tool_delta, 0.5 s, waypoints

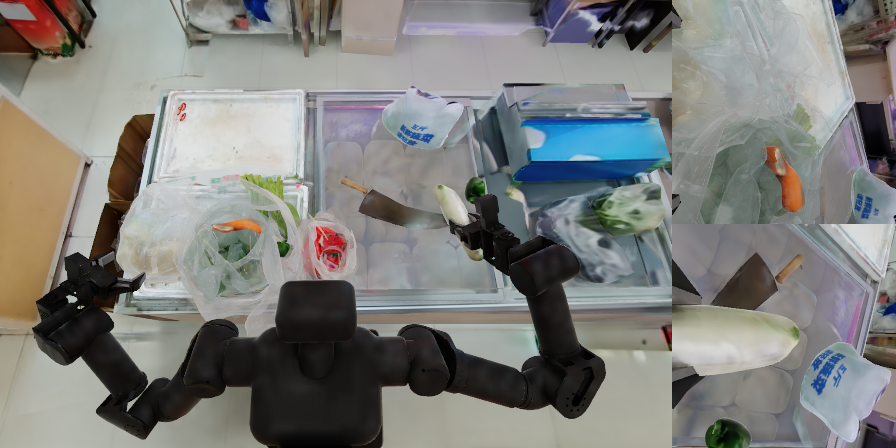R 376 927 349, -19 73 66, 94 -6 34, 45. L -567 957 230, 41 59 70, 86 1 -51, 107. Camera 1267, 1 94 34, 100 -1 0

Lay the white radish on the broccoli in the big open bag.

R609417566509495458455
